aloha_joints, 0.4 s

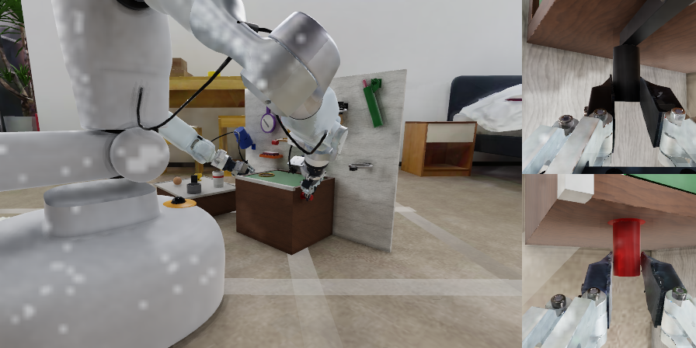R joints -41 39 -13 95 -15 -4 -40, 483 -168 200, 41 48 -77, 86 8 51, 19. L joints 23 -39 49 -77 8 -2 -10, 588 197 176, 76 -44 -48, -56 -7 -83, 18. Camera -212 -768 448, 62 76 -18, 77 -63 0
[0.395, -0.673, 0.849, -1.346, 0.146, -0.033, -0.171, 0.19, -0.717, 0.675, -0.226, 1.658, -0.264, -0.077, -0.691, 0.20]

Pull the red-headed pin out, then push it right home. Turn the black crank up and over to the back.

[0.384, -0.669, 0.850, -1.356, 0.137, -0.021, -0.128, 0.32, -0.717, 0.673, -0.226, 1.654, -0.257, -0.065, -0.690, 0.32]
